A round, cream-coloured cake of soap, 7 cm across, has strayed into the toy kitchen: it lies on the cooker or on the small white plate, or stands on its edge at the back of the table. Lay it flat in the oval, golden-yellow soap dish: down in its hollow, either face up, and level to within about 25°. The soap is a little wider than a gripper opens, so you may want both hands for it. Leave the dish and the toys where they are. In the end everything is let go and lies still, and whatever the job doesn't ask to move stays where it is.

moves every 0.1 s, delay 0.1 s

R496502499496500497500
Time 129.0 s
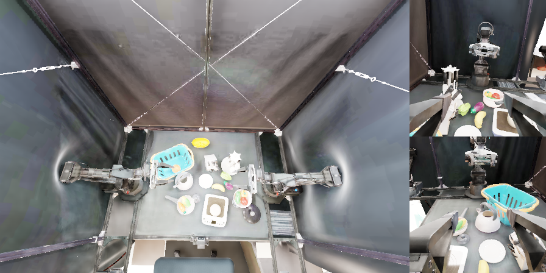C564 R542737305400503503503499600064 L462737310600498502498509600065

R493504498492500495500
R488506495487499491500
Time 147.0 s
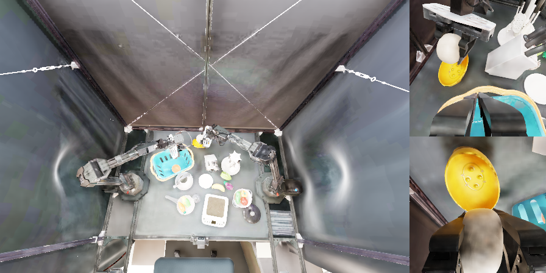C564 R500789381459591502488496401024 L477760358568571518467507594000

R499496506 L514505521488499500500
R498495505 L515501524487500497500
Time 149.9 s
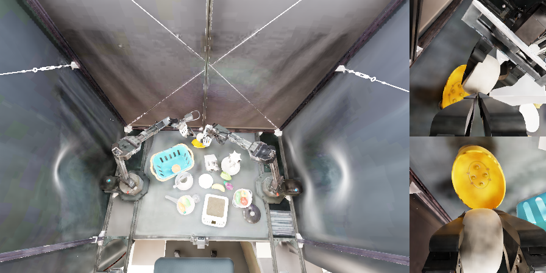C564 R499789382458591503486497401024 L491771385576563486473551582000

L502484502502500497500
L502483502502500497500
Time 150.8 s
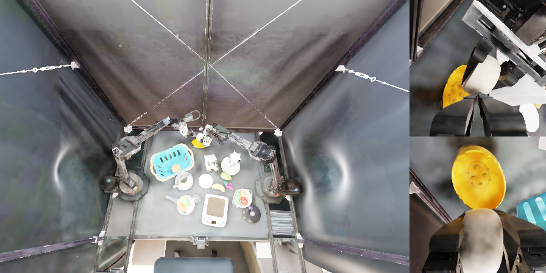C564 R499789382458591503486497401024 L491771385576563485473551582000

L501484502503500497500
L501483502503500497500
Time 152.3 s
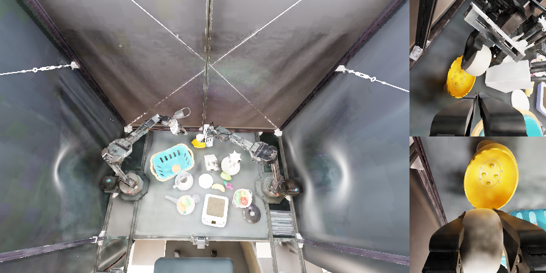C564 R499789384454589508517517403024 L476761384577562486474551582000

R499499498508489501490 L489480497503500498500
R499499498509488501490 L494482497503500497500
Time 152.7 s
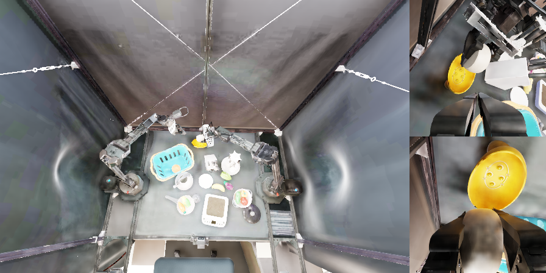C564 R498789384452587510533529410024 L474760384577563486473551582000

R499499497512482501490 L498485498502501497500
R498499499512482501490 L498485498502501497500
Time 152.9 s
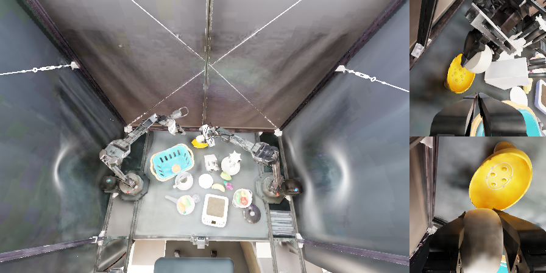C564 R498789384450586510541534415024 L474760383577563486474551582000

R498499500513482502490 L499486499502500498500
R497499500513483502490 L500486499503500497500
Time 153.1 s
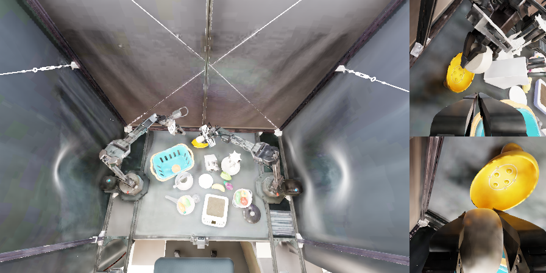C564 R497789384448585511552542426024 L473760383577563485474551582000

R497500501512483501490 L500486499503500497500
R498500502512483501490 L499486499503500497500
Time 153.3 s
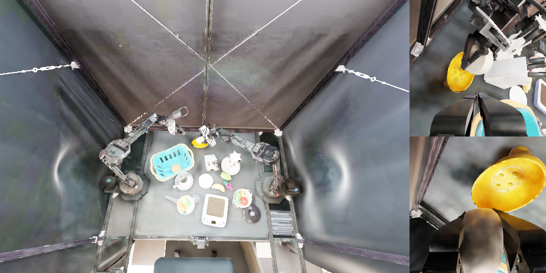C564 R496789384446583512560548436024 L473760383577563486474551582000

R498501502512482501490 L500485498503500497500
R498502503512483501490 L500485499503500497500
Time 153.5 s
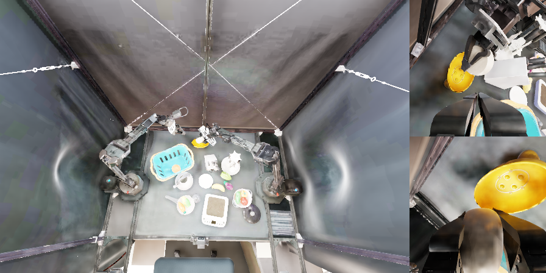C564 R495788385443582511566553447024 L473760384577563486473551582000

R498504503512484501490 L500485498503501497500
R499506502510486501490 L500485498503501497500
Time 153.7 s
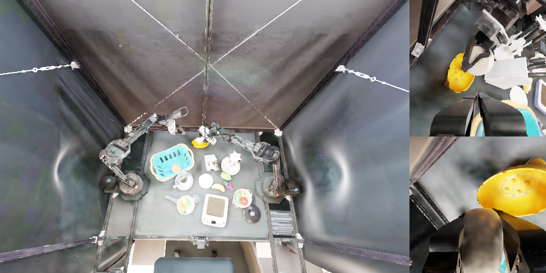C564 R495787385442580512570557456024 L473760384577563486473551582000

R499506501508488501490 L500486498503500497500
R501507501504494500490 L500486498503500497500
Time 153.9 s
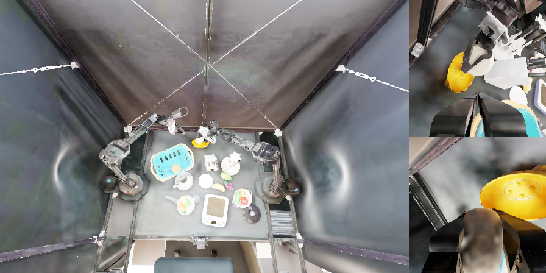C564 R494787386439578511573561469024 L473760384577563486473551582000

R502508500 L500485498503501497500
R502509499 L499484499503501497500
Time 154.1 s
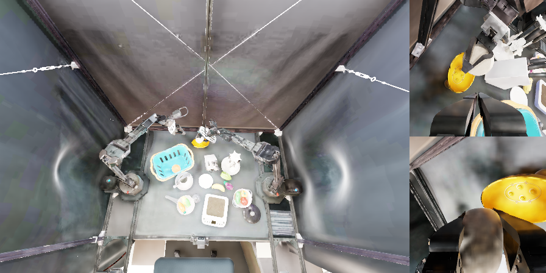C564 R494787386438578511573562471024 L473760384577563486473551582000

R502508500 L500485498503501497500
R502508500 L500485499503500497500
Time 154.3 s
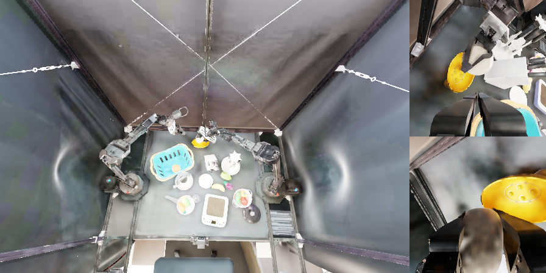C564 R494787386438578511573562471024 L473760383577563486474551582000

R502508500 L500485499503500497500
R502508500 L500485499503500497500
R502508500 L500485498503500497500
R502508500 L500485498503500497500
R502508500 L499485499503500497500
R502508500 L499484499503501497500
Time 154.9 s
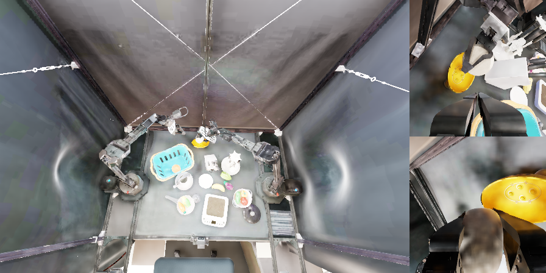C564 R494787386438578511573562471024 L473760384577563486473551582000

R502508500 L500486498502501497500
R502507500 L500485498503501497500
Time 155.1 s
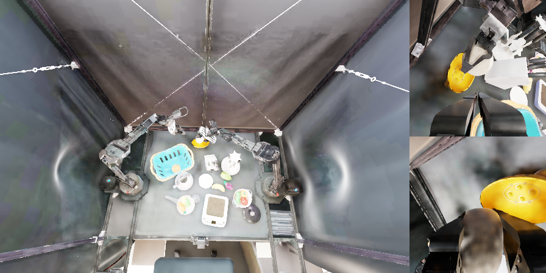C564 R494788386439578511573561471024 L473760383577563485474551582000

R501504499 L500485499503500497500
R500502500 L500485499503500497500
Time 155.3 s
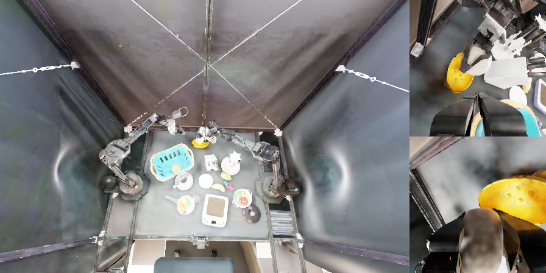C564 R494788386439578511573561471024 L473760383577563485474551582000

R500502500 L500485499503500497500
R500502499 L500486499503500497500
R500502499 L500486499503500497500
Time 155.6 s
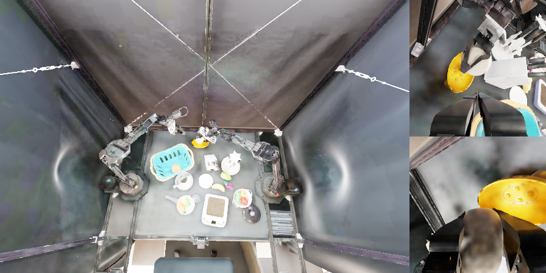C564 R494788386439578511573561471024 L473759383577562486474551582000

R501502500 L500488499502500498500
R500502499 L499490499
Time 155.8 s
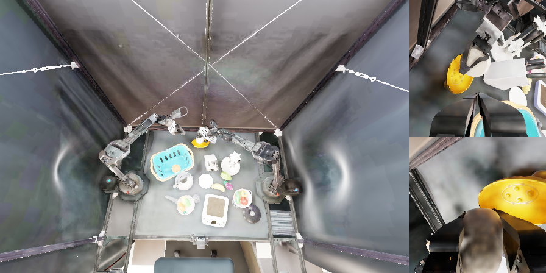C564 R494788386439578511573561471024 L473759383577562486474551582000

L499490499
L499490499
L499490499
L499490499
L499490499
R500507499 L499490499
R500511499 L499490499
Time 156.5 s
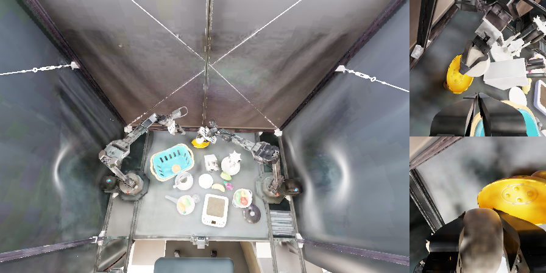C564 R494789386439579511574561471024 L473758383577562486474550582000

R500515500 L500493500
R500515499 L500496501
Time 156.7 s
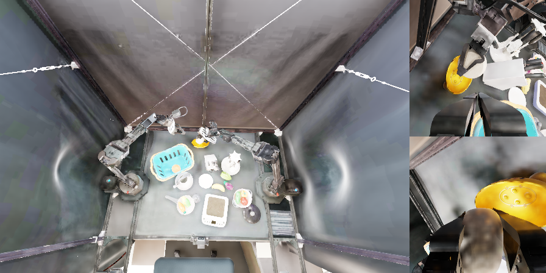C564 R494791386439579511574561471024 L473757383578562487475550583000

R500513499 L500497500
R500509499 L500497500
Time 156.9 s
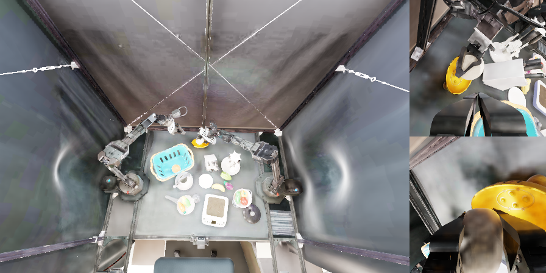C564 R494794386439579511574561471024 L473757383578562487475550583000

R500508499 L500498500
R500508499
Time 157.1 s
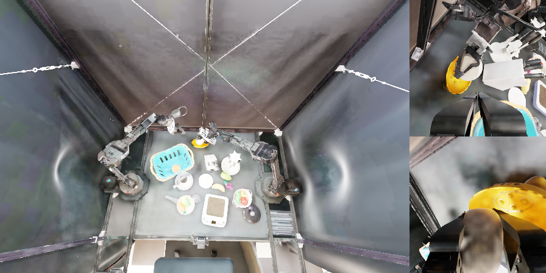C564 R494795386439579511574561471024 L473757383578562487475550583000

R499508499
R500508499
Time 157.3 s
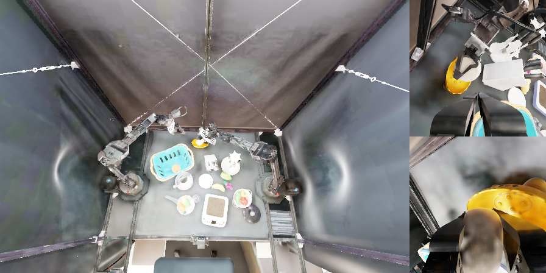C564 R494796386439579511574561471024 L473757383578561487475550583000

R500506499
R501504499500500499514
